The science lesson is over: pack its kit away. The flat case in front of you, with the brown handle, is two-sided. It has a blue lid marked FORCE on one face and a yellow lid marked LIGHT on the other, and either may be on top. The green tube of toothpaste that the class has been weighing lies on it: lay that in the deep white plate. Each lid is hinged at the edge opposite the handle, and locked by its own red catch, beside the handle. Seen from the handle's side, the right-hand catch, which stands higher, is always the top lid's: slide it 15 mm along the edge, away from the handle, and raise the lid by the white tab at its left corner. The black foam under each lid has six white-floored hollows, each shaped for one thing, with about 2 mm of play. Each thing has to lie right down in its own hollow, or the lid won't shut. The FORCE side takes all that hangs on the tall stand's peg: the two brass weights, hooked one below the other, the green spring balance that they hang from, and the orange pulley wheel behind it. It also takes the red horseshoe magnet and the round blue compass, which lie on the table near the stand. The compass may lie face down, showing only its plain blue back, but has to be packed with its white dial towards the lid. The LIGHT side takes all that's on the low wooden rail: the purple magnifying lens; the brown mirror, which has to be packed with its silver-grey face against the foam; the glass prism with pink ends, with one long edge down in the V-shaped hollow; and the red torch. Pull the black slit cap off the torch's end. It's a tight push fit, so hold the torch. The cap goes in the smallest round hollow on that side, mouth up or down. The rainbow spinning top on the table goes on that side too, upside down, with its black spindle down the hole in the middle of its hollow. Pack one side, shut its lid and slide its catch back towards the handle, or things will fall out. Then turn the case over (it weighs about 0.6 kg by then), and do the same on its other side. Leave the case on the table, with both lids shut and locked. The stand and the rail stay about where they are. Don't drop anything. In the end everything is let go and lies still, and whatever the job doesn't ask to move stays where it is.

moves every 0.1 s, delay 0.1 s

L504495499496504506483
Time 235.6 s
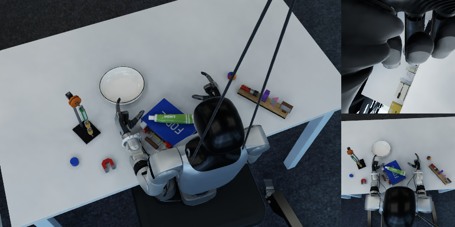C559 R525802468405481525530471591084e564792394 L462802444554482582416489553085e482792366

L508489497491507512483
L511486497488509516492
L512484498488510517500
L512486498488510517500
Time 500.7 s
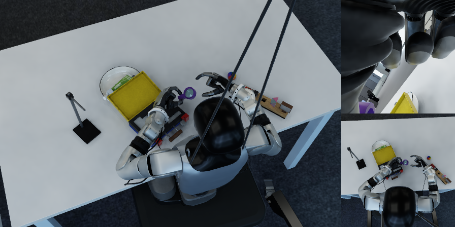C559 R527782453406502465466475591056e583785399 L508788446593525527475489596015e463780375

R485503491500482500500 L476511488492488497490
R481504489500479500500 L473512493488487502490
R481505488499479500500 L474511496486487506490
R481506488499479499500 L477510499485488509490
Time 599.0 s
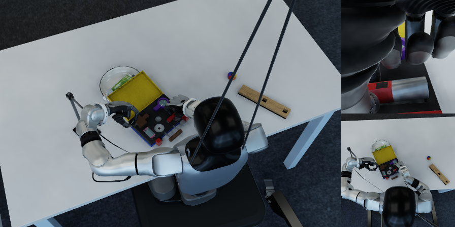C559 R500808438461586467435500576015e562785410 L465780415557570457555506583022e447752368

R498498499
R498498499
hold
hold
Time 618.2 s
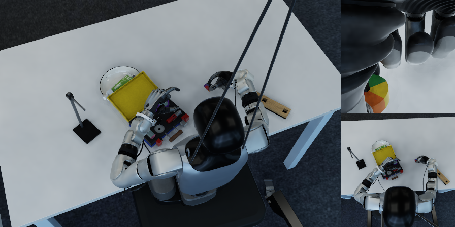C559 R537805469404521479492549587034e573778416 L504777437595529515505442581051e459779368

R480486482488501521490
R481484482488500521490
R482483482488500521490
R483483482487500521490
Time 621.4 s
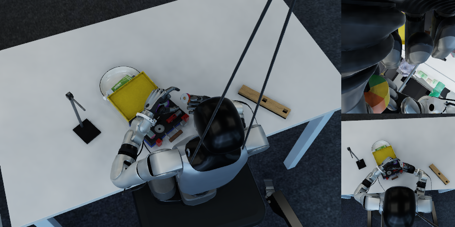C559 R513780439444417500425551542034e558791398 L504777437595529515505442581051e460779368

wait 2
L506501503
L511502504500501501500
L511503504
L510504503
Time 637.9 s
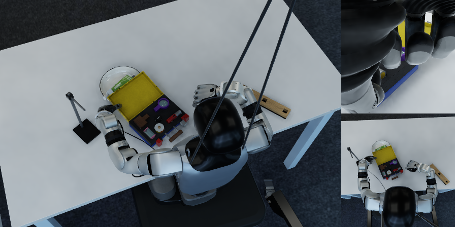C559 R527798441486591461402493520000e577783409 L447805448561523576433565535042e461777380

L506481497505508517500
L507478494506508519500
L509477493507509520500
L510477491508510520500
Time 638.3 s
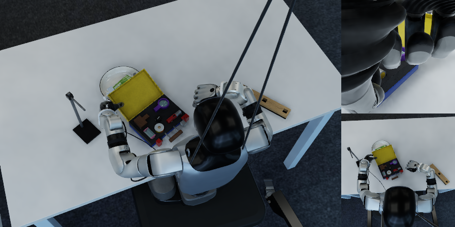C559 R527798441486591461402493520000e577783409 L449800447562531572425549544042e460778376

L512479489509510520500
L514479488510510521500
L517480485510510520500
L519481482510510518500
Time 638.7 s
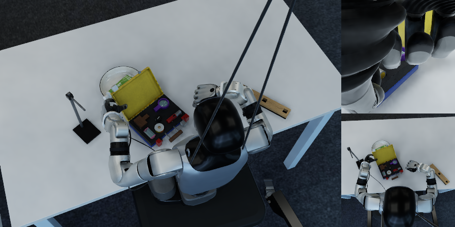C559 R527798441486591461402493520000e577783409 L453794442562539568422527556042e460779368

L522484479511511516500
L523487477511511514500
L522490477513511514500
L521492477514510514500
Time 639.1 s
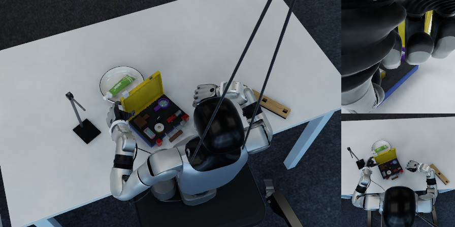C559 R527798441486591461402493520000e577783409 L461790434564542564427506568042e461779356

L519495480516509515500
L517496482518508515500
L516499483519506515500
L516502483519504515500
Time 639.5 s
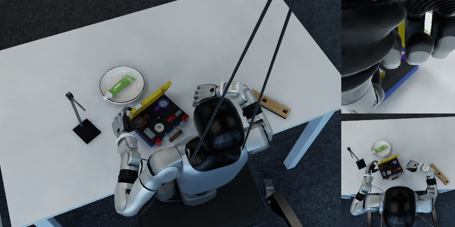C559 R527798441486591461402493520000e577783409 L468790427564541566435482574042e465779344

L515508483519502515500e523503478
L516514482519501514500e523504483
L515521483515501512500
L514527483512501510500
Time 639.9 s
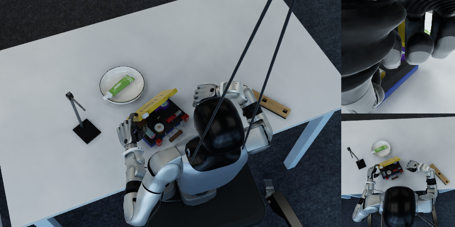C559 R527798441486591461402493520000e577783409 L472792422558534574441455567042e472780337

L511528486506501506500
L509529488502501503500
L505523490
L502519491
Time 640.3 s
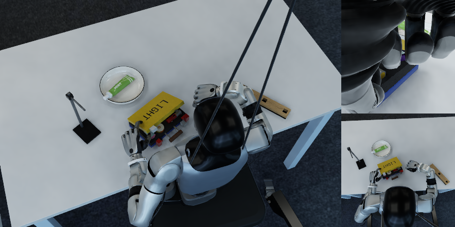C559 R527798441486591461402493520000e577783409 L475800419556531577445444562042e475782337

L499514491
L499512492
L497510491
L495509490
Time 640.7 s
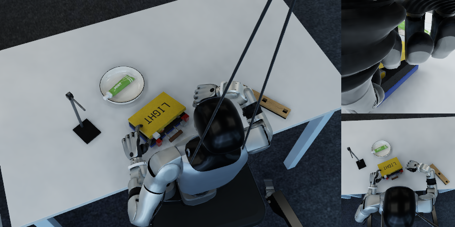C559 R527798441486591461402493520000e577783409 L475803417556530577445444562042e475782337

L493509488497499499500
L492507488497499499500
L492504489
L491504489
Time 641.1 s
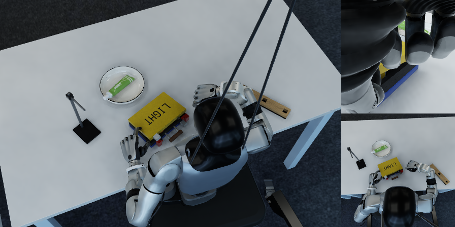C559 R527798441486591461402493520000e577783409 L473804415557531576446444563042e474781337

L491504489
L491504489
L493504490
L495504492
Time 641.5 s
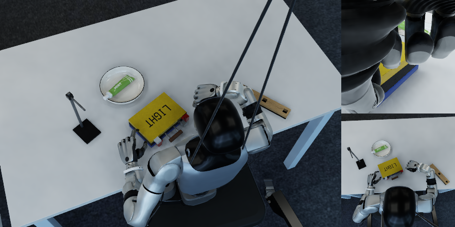C559 R527798441486591461402493520000e577783409 L471804413557531576446444563042e473780336

L496504494
L497504495
L497504495
L498503496
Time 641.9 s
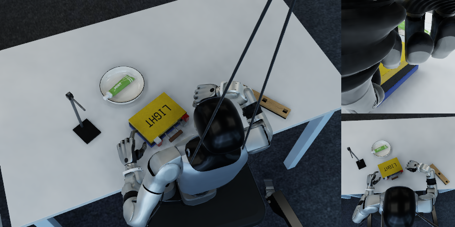C559 R527798441486591461402493520000e577783409 L471804412557531576446445563042e473779336

L499502498
hold
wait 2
R486504497 L499490500499501500500
R472508493 L498481500498501501500
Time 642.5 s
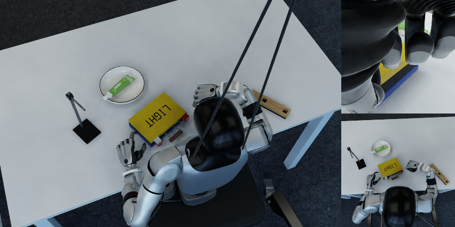C559 R527798441486591461402493520000e576783409 L470805412556532576445446563042e473779335

R472508493 L499478502
R474509493 L498480505496504501500
R475510494 L496484507492507502500
R478509494 L496487506492507502500
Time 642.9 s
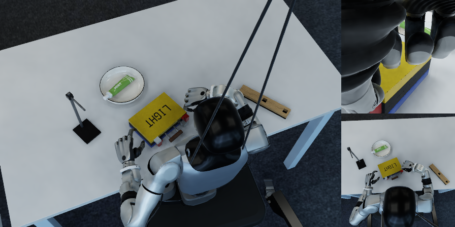C559 R517801438485591461402493520000e571785408 L469799412558537572448448568042e470775333

R487510496 L494488507491508501500
R492513498 L493487508488510502500
R495510498 L494489506492507502500
R497509498 L495489506493506501521
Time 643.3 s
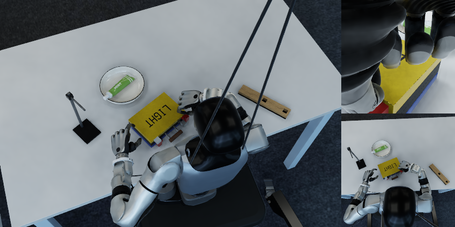C559 R512803438485591462402493520000e567786407 L467796414564548560458457580042e464770334

R499507497 L494490506492506501521
R499508497 L493489507491508502511
R499506497 L496491506495505501500
R499505498 L496492505496504501500
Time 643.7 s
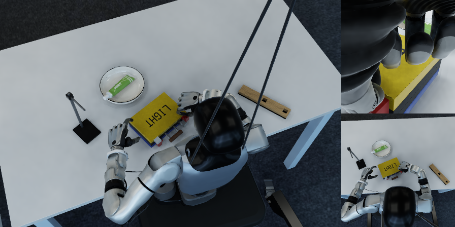C559 R512805438486591462402493520000e567787407 L466793415568554549465465587057e460765336

R499504497 L495493505495504502500
R499504497 L494490506494506503500
R499504497 L493490506494505502500
R499503497 L494493505496503501500
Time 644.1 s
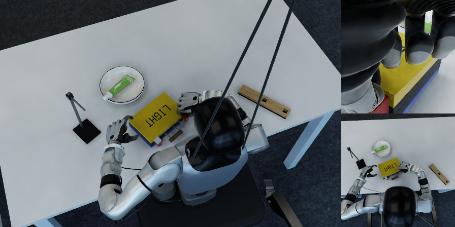C559 R512806438486591462402493520000e567787407 L465792416570559540472472592057e457763338

R499503497 L495495503
R499502497 L497497502
R499502498 L497497502
R499502498 L497496502
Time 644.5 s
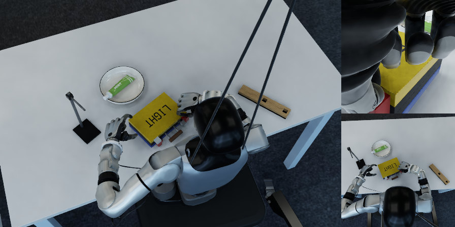C559 R512806437486591461402493520000e567787407 L464791417571560537473475593057e455761340

R499501499 L497497502
L498497502
L499498502
hold
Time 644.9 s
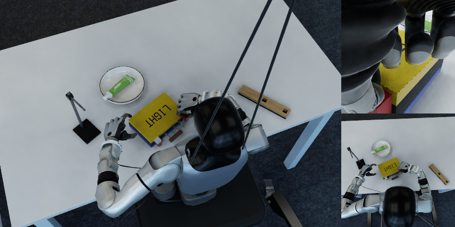C559 R512807437486591461402493520000e567787407 L464790417571560537473474593057e455761340

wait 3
R500501500
R500502500
R500503500
R501504500
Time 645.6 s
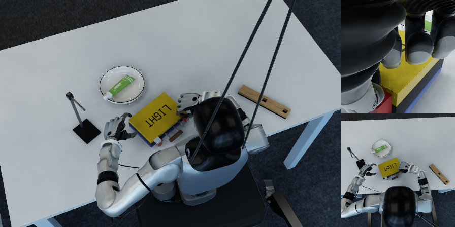C559 R512807437486591461402493520000e567787407 L464790417571560538473473593057e455761340

R500500500
hold
hold
hold
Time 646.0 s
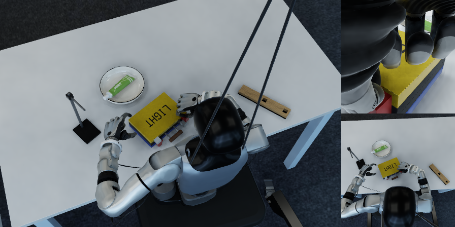C559 R512807437486591461402493519000e567787407 L464790417571560538473474593058e455761340

hold
R501501501 L497495502495505502500
R500502501 L494491505489509503500
R498502498 L491487508486512503500
R496502496 L492489507485510501500
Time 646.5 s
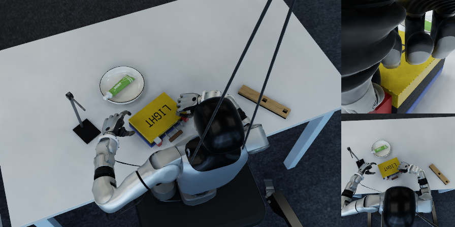C559 R511807437486591461402493519000e567787407 L462788419570565528481480596058e453758343

R497501496 L495496502488507500500
R497501496 L496498500490505499500
R497501496 L496498501491505500500
R497502495 L495495503491506501500
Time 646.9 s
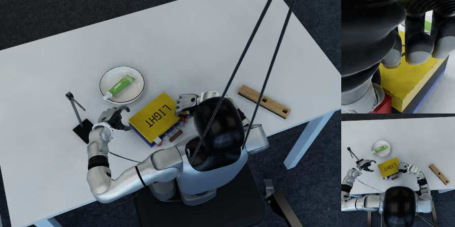C559 R510807436486591461402493520000e566787406 L460785421571569512491492599058e450755349

R497502496 L495497502491506500500
R496501495 L497499500494503500500
R495501493 L499501499497501499500
R497501494 L500502499
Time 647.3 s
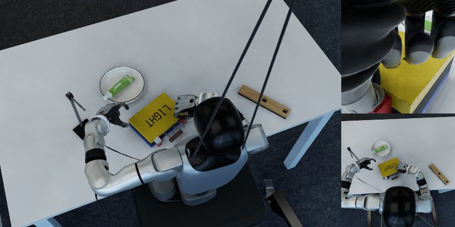C559 R509807435486591461402493520000e565788406 L459783422571571502497500600058e449754353

R499501496
R500502498
R500502498
R500502498
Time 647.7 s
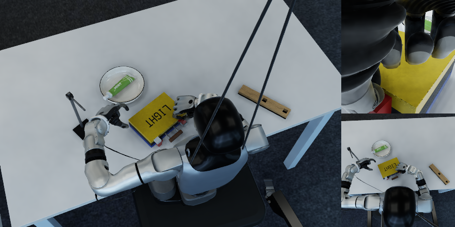C559 R508807434486591462402493520000e565788405 L459784421571571502497501600058e449754353

R500502498
R501502499
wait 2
R501496500
R502490500
R510485503
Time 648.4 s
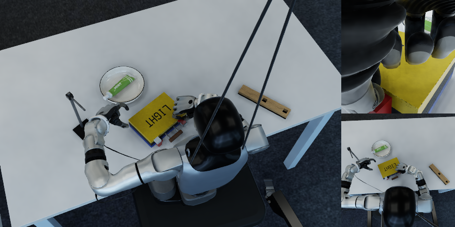C559 R508807434485591461402493520000e565788405 L459784422571570502497501600058e449754353

R515481507
R524480513501500504500
R529481514501499504500
R521485511501500503500
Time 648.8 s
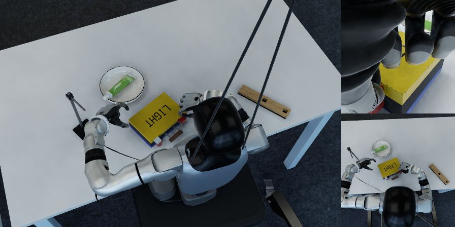C559 R516803436488591460402496520000e569787407 L459784422571570502497501600058e449754353

R517485510501500503500
R516485510501500503500
R518485511501500503500
R512487508500500503500
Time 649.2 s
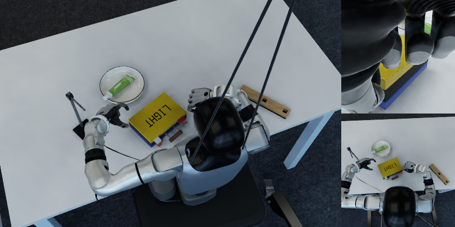C559 R523800438488591460402496519000e575784408 L459784422571570502497501600058e449754353

R509478507501500503540
R508468508501501503540
R505473506501501503540
R501483504501501503527
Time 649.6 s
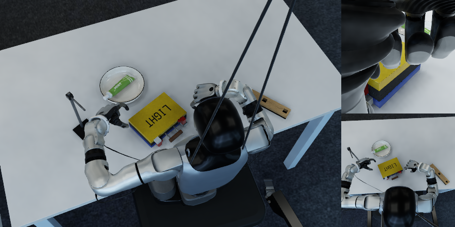C559 R527795440488591460402496519038e577781410 L459784422571570502497501600058e449754353

R499491503501501503517
R500492504502501503507
R500492504501501503500
R499493503
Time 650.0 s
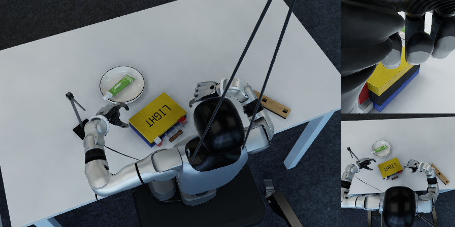C559 R527793440487591460402495519058e578780411 L459784422571570502497501600058e449754353

R499495503
R500497502
R500498501
hold
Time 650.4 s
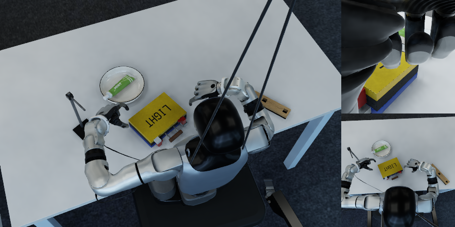C559 R527792441485591460402493520058e578780411 L459784422571570502497501600058e449754353

hold
hold
hold
hold
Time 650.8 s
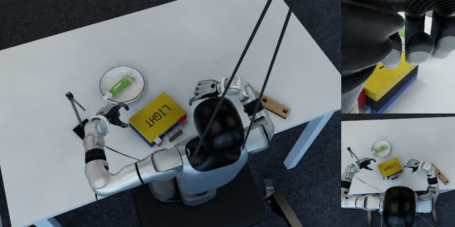C559 R527792441485591460402493520058e578780411 L459784422571570502497501600058e449754353

hold
hold
hold
hold
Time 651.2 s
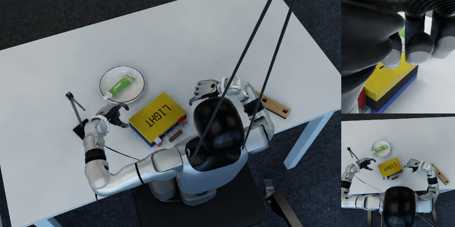C559 R527792441485591460402493520058e578780411 L459784422571570502497501600058e449754353

hold
hold
hold
hold
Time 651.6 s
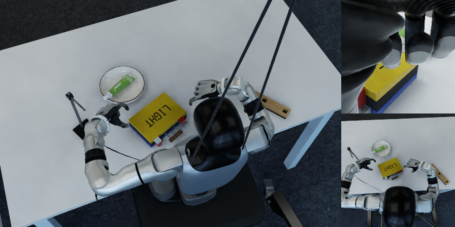C559 R527792441485591460402493520058e578780411 L459784422571570502497501600058e449754353

done
